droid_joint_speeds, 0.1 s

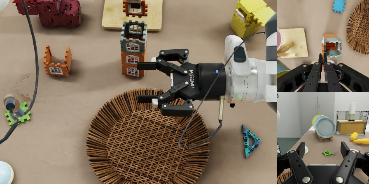R joints 3 6 14 -139 103 100 -147, 413 16 186, -5 100 0, 100 5 0, 72. L joints -14 31 -27 -70 14 97 56, 601 32 209, -1 0 -100, -100 8 1, 6. Camera -7 2 867, 50 2 -86, 4 -100 0

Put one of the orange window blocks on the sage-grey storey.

[0.00, 0.00, 0.00, 0.00, 0.00, 0.00, 0.00, 0.17, 0.01, -0.03, 0.00, -0.06, -0.01, 0.03, 0.00, 1.00]
